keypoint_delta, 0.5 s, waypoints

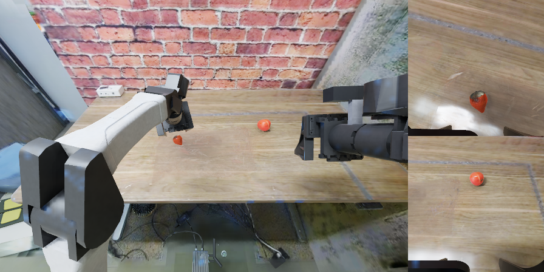R 282 332 255, 0 68 73, 100 -2 2, 73. L -113 426 429, -18 77 61, 96 -1 29, 74. Camera 546, -1 72 69, 100 1 0

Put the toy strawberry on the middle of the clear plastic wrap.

R500500500 L510532515490508493493503484
